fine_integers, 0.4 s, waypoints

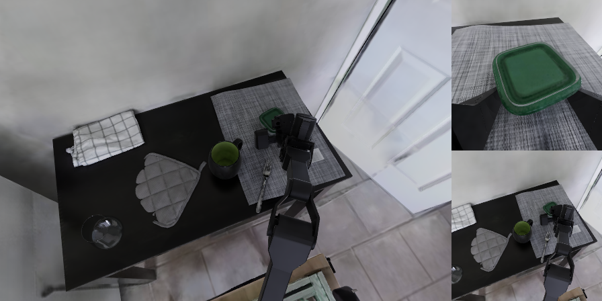R 542 -325 21, 80 -13 -58, -16 -99 0, 79. Camera 150 0 768, 44 -15 -89, -33 -94 0
54231,-32467,2093,27181,-2170,14007,7895

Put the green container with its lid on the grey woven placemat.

54178,-32519,2210,27198,-2159,14009,8600
